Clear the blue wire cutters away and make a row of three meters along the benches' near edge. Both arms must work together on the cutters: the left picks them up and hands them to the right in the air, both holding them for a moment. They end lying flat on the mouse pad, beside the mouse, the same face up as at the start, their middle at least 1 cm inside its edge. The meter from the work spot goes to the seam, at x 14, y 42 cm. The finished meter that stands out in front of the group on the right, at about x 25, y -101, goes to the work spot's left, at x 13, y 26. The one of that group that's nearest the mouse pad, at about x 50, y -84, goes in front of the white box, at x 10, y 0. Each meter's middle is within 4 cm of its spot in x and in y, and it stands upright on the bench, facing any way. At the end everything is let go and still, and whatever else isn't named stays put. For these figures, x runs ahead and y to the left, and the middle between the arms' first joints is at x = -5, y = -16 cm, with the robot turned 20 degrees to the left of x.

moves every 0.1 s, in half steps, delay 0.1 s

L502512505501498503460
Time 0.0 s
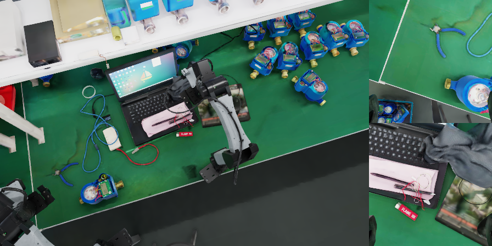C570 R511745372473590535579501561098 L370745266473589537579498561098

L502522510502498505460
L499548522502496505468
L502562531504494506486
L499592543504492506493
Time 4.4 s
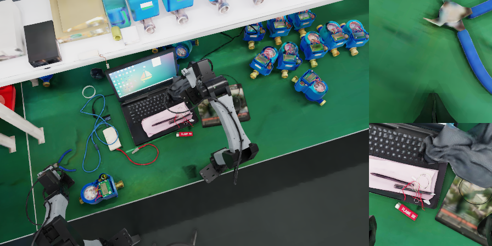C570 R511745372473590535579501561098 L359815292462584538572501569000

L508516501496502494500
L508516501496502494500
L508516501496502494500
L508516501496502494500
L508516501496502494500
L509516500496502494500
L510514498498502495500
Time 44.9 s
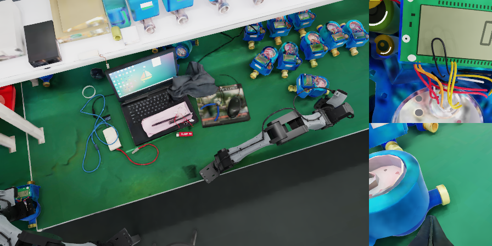C570 R679789392538544581588510453000 L332797260493597524594498534098

R470418500487552505540 L498504504
R454440515485556509540 L498504504
R445438526484566511540 L499504502
R442426529484574506540 L499504502
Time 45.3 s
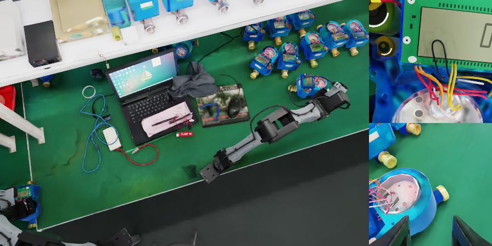C570 R669784395550557565574511434048 L331797260493597524594498535098

R447432531483580504540 L500504500
R455446528483582504530 L500504500
R472440520487578499515 L501504498
R485430515492574492505 L499504497
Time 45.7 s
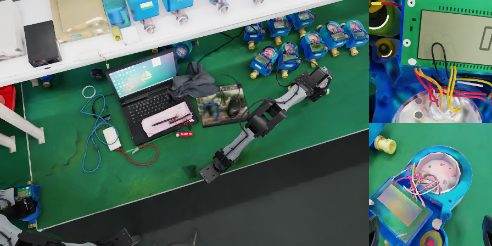C570 R655781403559572537549504413097 L331797260493597524594498535098

R492446508494564493500 L501504498
R495462507497554492500 L499504497
R502468505500540489500 L499504497
R507466505503528488500 L501504498
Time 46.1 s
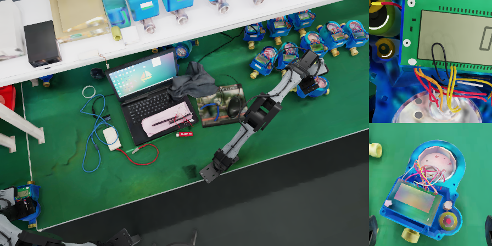C570 R650778405565575516526498404097 L331797260493597524594498535098

R512472498502518490500 L501504498
R513478495501512492500 L501504498
R512482497501508492500 L499504497
R512482498501506492500 L501504498
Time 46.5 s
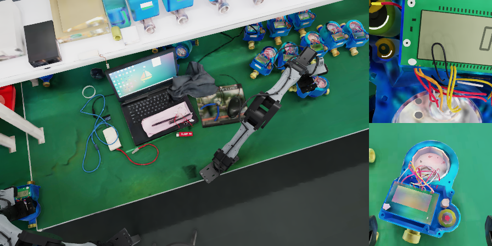C570 R650778405566574513520498402097 L331797260493597524594498535098

R512482498501504492500 L499504497
R511482500501504492500 L499504497
R511482500501504492500 L501504498
R511482500501504492500 L501504498
R512482498501504492500 L499504497
R511482500501504492500 L499504497
R509484500501504494500 L501504498
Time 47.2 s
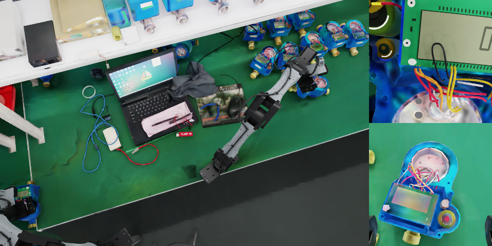C570 R651777405566574512520499402097 L331797260493597524594498535098

R509484500501502494500 L501504498
R509484500501502494500 L499504497
R508484501501502494500 L499504497
R509484500501502494500 L501504498
R509484500501502494500 L501504498
R508484501501502494500 L499504497
R508484501501502494500 L499504497
R508484501501502494500 L499504497
R508484501501502494500 L501504498
R524488506502508490500 L495476496497502503500
R539492515504512486500 L492448492497502507500
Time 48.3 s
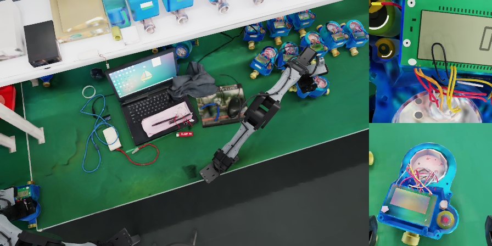C570 R651777405568573512519498402097 L332797260493597524594498535098

R559504515503520484500 L490410489500502511500
R571514511498526484500 L488382488503500512500
R582516507502524481500 L493364477507494514500
R589514502502518479500 L498356469511490516500
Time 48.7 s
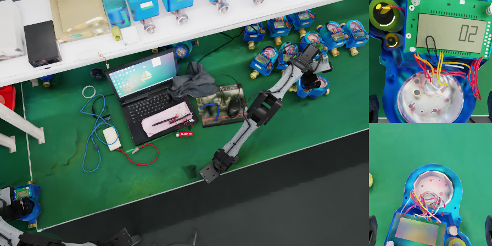C570 R661779410574567506510498401097 L333786259495597523593497535098

R589516495505512483500 L516370433515474515500
R587520490507506488500 L532386407520460515500
R566528489502502494500 L541394396520454513500
R544536493 L546404400522454510500
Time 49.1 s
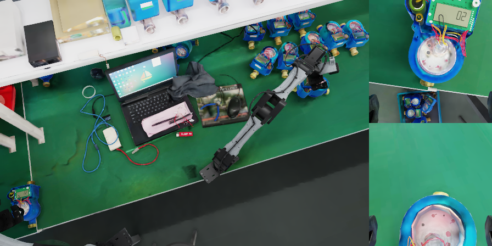C570 R674784410580560504504502400097 L337767246483595527586501551098

R522548501496496505500 L531412424521462511500
R506560502494494508500 L520416439520468515500
R501558503494496508500 L514436463515480511500
R500558500493496510500 L511446474511486509500
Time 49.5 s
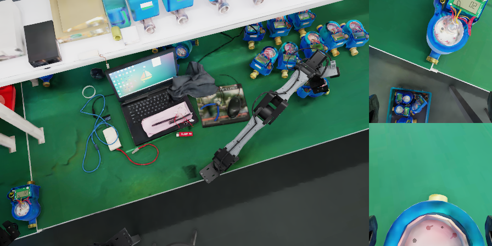C570 R676790410579561504504501400097 L340756234473591530574500567098

R498558499493496510500 L505474489507494505500
R500552500494496508500 L500496496504498500500
R497528501497496507500
R497512503498496504500
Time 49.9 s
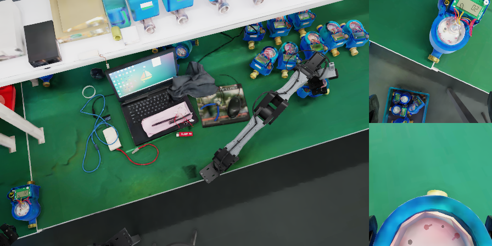C570 R676794409578563502504498400097 L341755233472591531573499568098

R497510503 L502498496
R497510503 L502498496
R497510503500496504460 L502498496
R497512501500496504460
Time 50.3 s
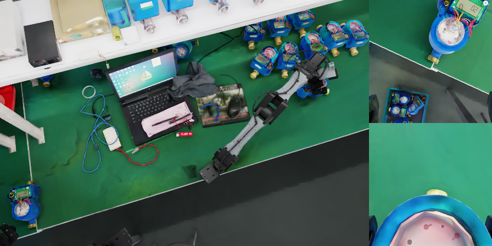C570 R676794409578562501504498400095 L341755233472591531573499568098

R497512503500496504460 L500498496
R496512505500496504460
R496512505500496504460
R497512503500496504490
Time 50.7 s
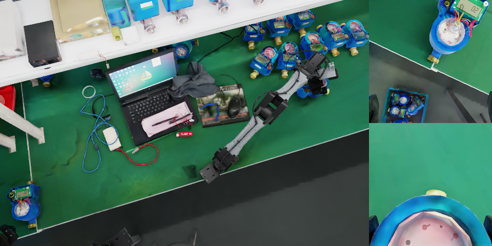C570 R676794409578562501504498400095 L341755233472591532573498569098

R497512503500496504490
R497512503500496504490
R497512503500496504490
R497512503500496504490
R496512505500496504490
R496512505500496504490
R497510503
R497510503
R497510503
R497510503
R497510503
R497510503
R501480503505498498490 L510498507497508501500
R506448502508500491490 L520498513497514501500
R492402508515500487490 L529500524499524502500
R478356510520498480490 L535502530499532502500
R454320500521500476490 L544506543498546504500
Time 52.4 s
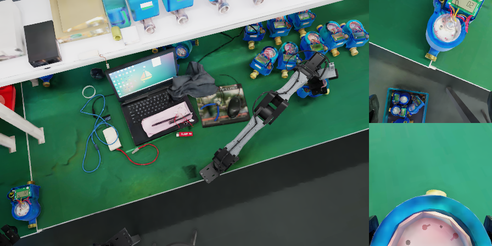C570 R676794409578563502504498400095 L343755234476591533578498563098

R433288493520500474490 L552510551497554503500
R399264495521492472490 L560518559495566502500
R381238498523486468490 L566524564496576500500
R363230493529476464490 L569530567494584499500
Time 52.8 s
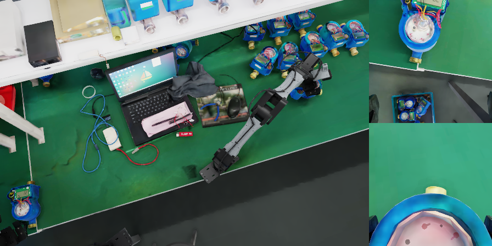C570 R661793408572569505512495401095 L350758242488592537593497537098

R357230488533472460490 L569534567494588499500
R352256475530464461490 L565534561492586499500
R355290467528460462490 L562536553492580499500
R353324467526458465490 L550532546492570499500
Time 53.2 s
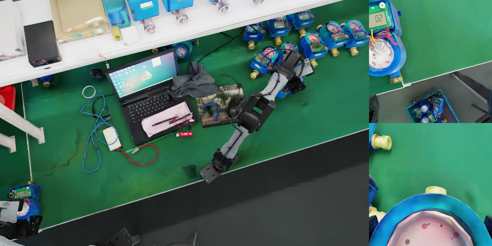C570 R634779406569567526535501406095 L360761252503593536600498495098

R352348468524456469490 L544528539491562500500
R348358473524452471490 L533522530493550501500
R348360478526452474490 L525518522493540501500
R350358478529450473490 L518512514495528502500
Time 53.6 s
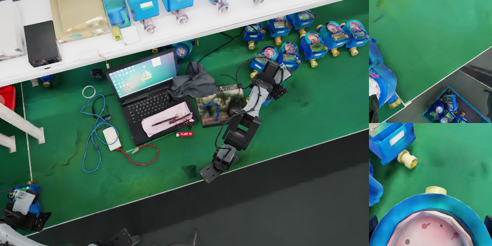C570 R605778400558569544561500421095 L365763258513594533595499468098

R352364475530450476490 L513508510497520503500
R350374469531450479490 L507506505497510503500
R350386468530450482490 L504508502497504501500
R353390467531448485490 L502508501
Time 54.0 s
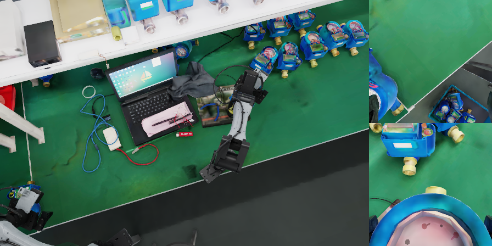C570 R577775394540568561583501445095 L366764259514594532593499463098

R355394467532448488490 L504508500
R359396463535450489490 L504508500
R360400461536452492490 L504508500
R362406455535452495490 L504508500
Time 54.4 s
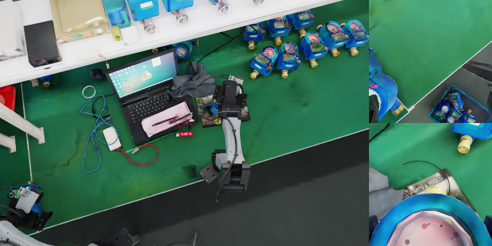C570 R549773386516568572597501477095 L366764259514594532593499463098

R367410455533452499490 L504508500
R371408455533454504490 L504508500
R371406455534456506490 L504508500
R364400456535456511490 L504508500
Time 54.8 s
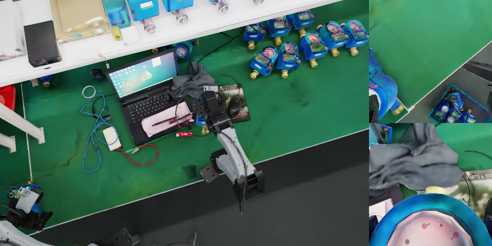C570 R521772376487567573599501517095 L366764259514594532593499462098

R361394459532456516490 L504504500
R363394454531456520490
R360388450530456522490
R356378440531452529490
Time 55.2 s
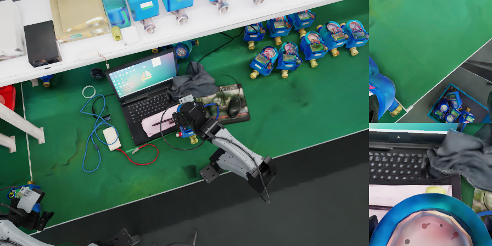C570 R496774363462569562585500552095 L367764258515594531592498462098

R353374432528450532490
R355370426527452534490
R354370419522450536490
R356370409519450537490
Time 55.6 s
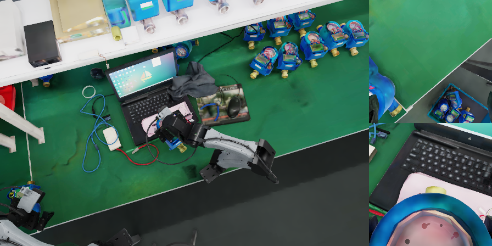C570 R473775346443568546563501578095 L367765258515594531592498462098

R357370403518450538490
R360368391516450539490
R362366385513450541490
R367364379510450542490
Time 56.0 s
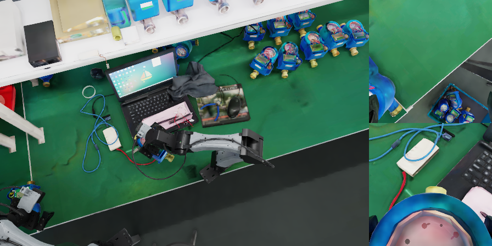C570 R454776327431568525535501594095 L367765258515594531592498462098

R368360373508450543490
R369358369506450542490
R369354365505450544490
R373356371502452545490
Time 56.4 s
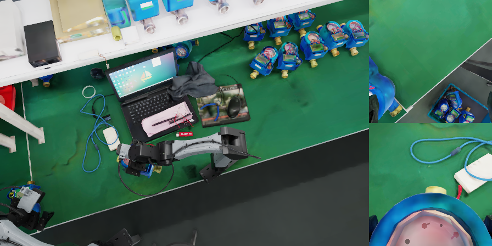C570 R436778305427568503505502600095 L367765259515594531592498462098

R377358377502454546490
R386374402500464546490
R393386421498472545490
R407416453498486540490
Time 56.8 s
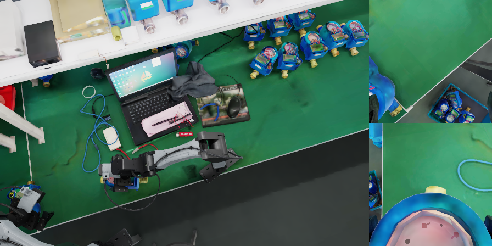C570 R422782288427567485483503599095 L367765259515594531592498462098

R413438475499496537490
R424436489499502537490
R432426492497504536490
R443416495498504534490
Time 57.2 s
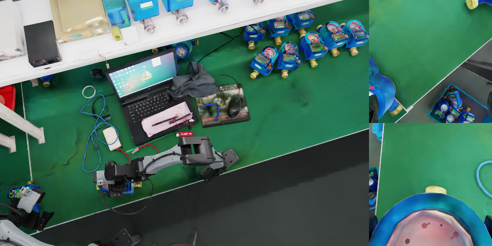C570 R415796285428568484480503598095 L367764258515594531592498462098

R452416499499504532490
R462426501500504526490
R471434502502504520490
R479456504503504512490
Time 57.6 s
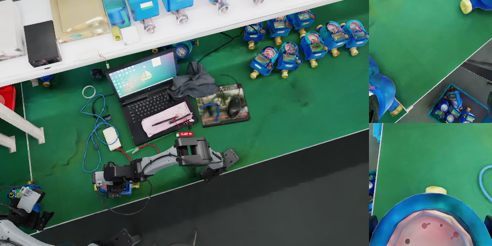C570 R414796285426566483480503598095 L367764258515594531592498462098

R484478506504504506490
R486482507504504506490
R487488505505504504490
R487488505505504504490
R486486507505504504490
R486486507505504504490
R486486507505504504490
R486486507505504504490
R487486505505504504490
R487486505505504504490
R489486506504504506490
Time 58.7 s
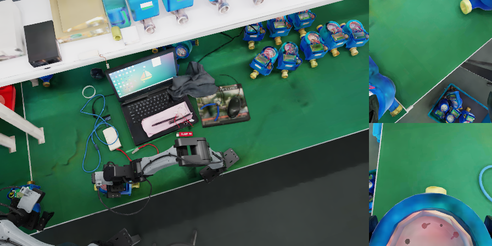C570 R413796285427566483480503598095 L367764258515594531592498462098

R489486506504504506490
R489488504504504506490
R489486504504504506490
R489486506504504506490
R489486506504504506490
R489486506504504506514
R489488506504504506500
R489486506504504506500
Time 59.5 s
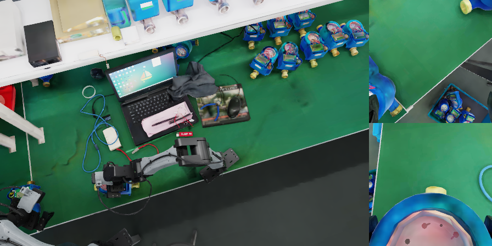C570 R413796285427566483480502598097 L367764258515594531592498462098

R491486507504504506500
R491486507504504506500
R491486507504504506500
R484442506502504516500
R481400505502506525500
R491380507499504528500
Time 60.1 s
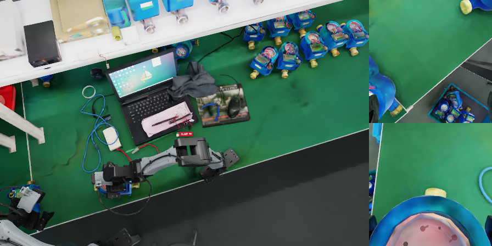C570 R412795285425565484480501598097 L367764258515594531592498462098

R506366507496504529500
R518366514494506528500
R527382527494510524500
R544418550496516514500
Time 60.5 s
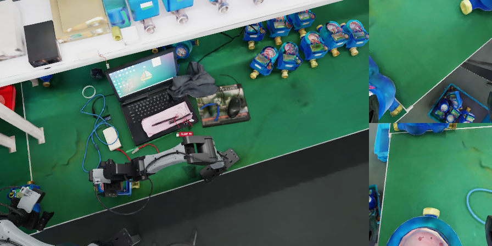C570 R412777286417554484482500598097 L367764258515594531592498462098

R560452568497524503500
R579476600495536496500
R591484621492544492500
R605482640492552492500
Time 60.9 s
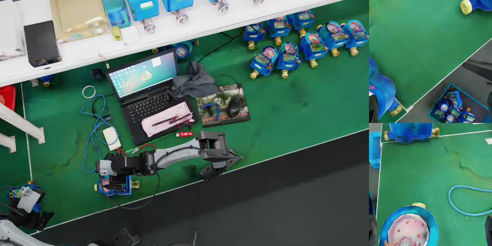C570 R422773298417556495494500600097 L367764258515594531592498462098

R613480647492556494500
R616482649492558494500 L510502502498506499500
R618486650492558494500 L521502507497512501500
R618490645492556492500 L534504513497520503500
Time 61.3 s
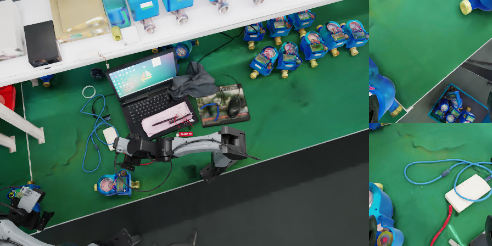C570 R440770322422561517523502597097 L368765259515594530592498460098

R619492641492556492500 L539502515498528506500
R621494633492552494500 L547506523498536506500
R622496625492550494500 L554508530498544506500
R623490619493548497500 L566514540497554507500
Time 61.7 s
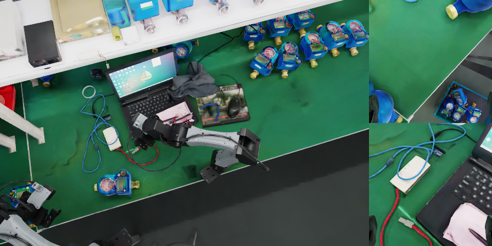C570 R459769346435566537551502586097 L376765264519595526583499444098

R622482616494546499500 L574514545497560507500
R624478611496546500500 L581520550495566507500
R624474606496544500500 L583526556494570504500
R624482602494542499500 L576518557495566507500
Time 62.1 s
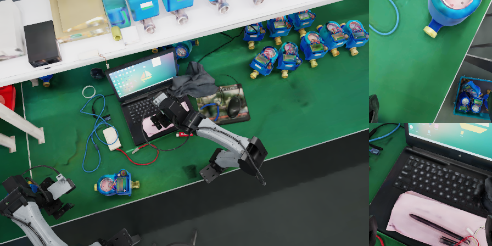C570 R481769367453571553575501566097 L391767273523596518558501419098

R624488602494540499500 L568512560497562507500
R629492595494538499500 L555512554499554508500
R630494592494538499500 L549510552501548507500
R633492586496536500500 L545526533496534505500
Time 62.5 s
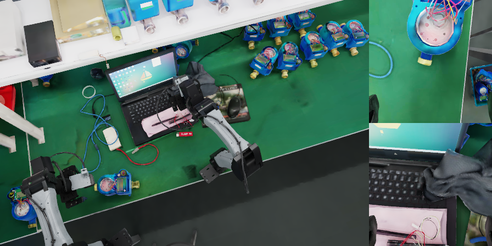C570 R505769386472574561591501541097 L404769281525596509529501404098

R633488584497536501500 L543540521491524500500
R637488581497536501500 L534536508492512499500
R640488580499536502500 L525528502494506499500
R642490575499536502500 L509518504
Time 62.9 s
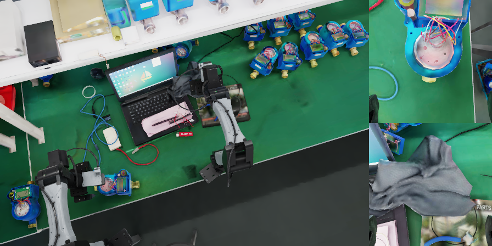C570 R530769402489576564599501516098 L410773284525597505518501402098

R645490574501536503500 L499512502494498498500
R650492572499540502500 L495508502494496498500
R653494569499542502500 L495508502494498498500
R653494569497544501500 L495508502
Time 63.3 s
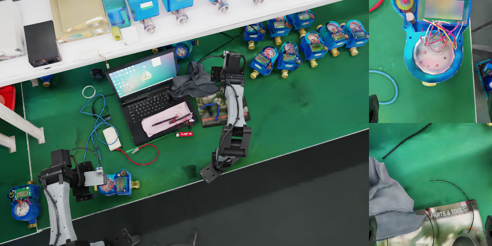C570 R556770415505578562600500491098 L411773284525597505518501402098

R654494567497544503500 L494508504
R655494565497546501500 L494508504
R657496564499548502500 L494508504
R645498559500544500500 L496508505
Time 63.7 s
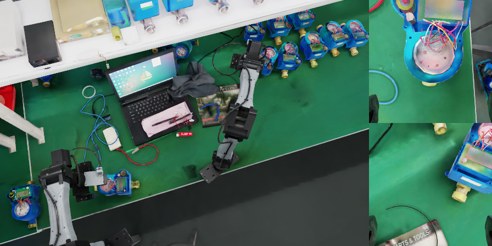C570 R582772428519580557595500469098 L411773284525597505518501402098

R632500553500542500500 L496508505
R600510546500532500500 L497506503
R575516544502524501500 L497504503
R544516534504514502500 L497504503
